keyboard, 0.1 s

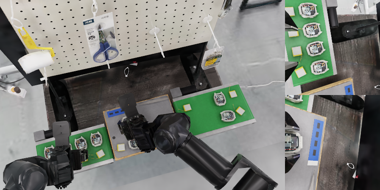R -52 1054 375, -27 82 51, 90 2 44, 41. L -231 1026 249, -5 91 42, 99 0 11, 56. Camera 1198, 0 91 42, 100 0 0

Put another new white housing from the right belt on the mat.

R> a1 f3 x21
